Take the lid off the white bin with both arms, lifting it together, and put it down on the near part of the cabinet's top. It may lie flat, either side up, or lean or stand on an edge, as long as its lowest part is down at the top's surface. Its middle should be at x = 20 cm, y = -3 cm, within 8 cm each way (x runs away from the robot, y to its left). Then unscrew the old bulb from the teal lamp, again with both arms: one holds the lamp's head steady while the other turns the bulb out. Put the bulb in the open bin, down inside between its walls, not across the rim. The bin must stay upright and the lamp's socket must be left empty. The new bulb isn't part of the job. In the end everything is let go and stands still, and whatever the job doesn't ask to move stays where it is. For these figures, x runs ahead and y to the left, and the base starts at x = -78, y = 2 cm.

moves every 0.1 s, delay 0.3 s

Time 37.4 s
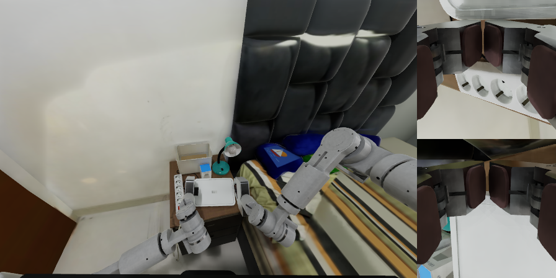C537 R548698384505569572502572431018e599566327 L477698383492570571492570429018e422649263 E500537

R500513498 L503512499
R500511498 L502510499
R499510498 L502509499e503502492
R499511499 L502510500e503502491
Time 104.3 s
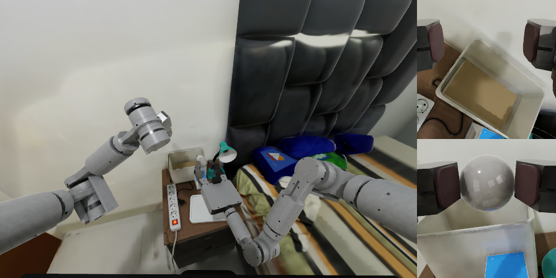C537 R492648388461503592589525537047e580586322 L432624407481575563566463565088e398599319 E500537

B508503523
B506502518
B504502512
B502501508
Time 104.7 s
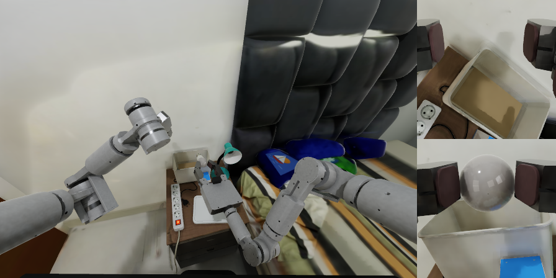C537 R491649393461503592590525537047e579586326 L431624412482575563567463564088e397599325 E500537

hold
hold
hold
hold
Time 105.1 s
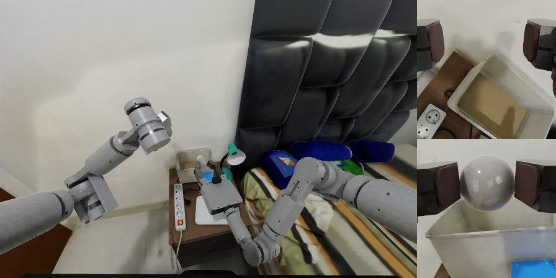C537 R493646389462503593590525536047e580584321 L434621408482575563567463564088e398597321 E500537

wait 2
R500500502499499499500
R500501504497498497500
R500500510495497494500
R500499514493496492500
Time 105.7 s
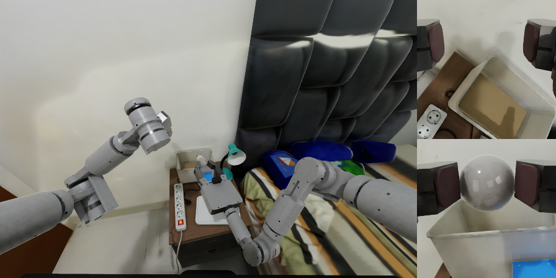C537 R493648388462505592590525536047e581581322 L434621408482575563567463564088e398597322 E500537

R501497511496498495500
R501497511496498495500e514475506
R499501513492497492500e518463507
R500499515492497492500
